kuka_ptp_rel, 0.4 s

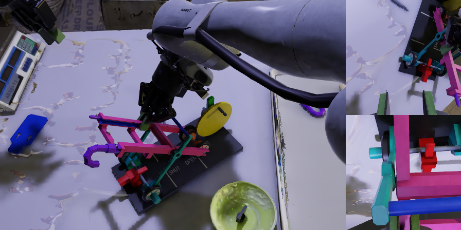R joints 15 43 23 -84 29 116 72, 503 197 165, -42 51 -75, -79 -61 3, 12. L joints 28 17 -12 -87 -21 92 47, 602 388 359, -5 -45 -89, -43 -79 43, 36. Camera -8 13 846, 62 13 -78, 9 -99 -9

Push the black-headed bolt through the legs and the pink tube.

R: PTP_REL {A1 0.07, A2 -0.20, A3 0.01, A4 -0.26, A5 0.05, A6 0.18, A7 0.14}
R: GRIP(0.4)
L: PTP_REL {A1 0.00, A2 0.00, A3 0.01, A4 0.00, A5 -0.04, A6 0.00, A7 -0.06}
L: GRIP(35.6)
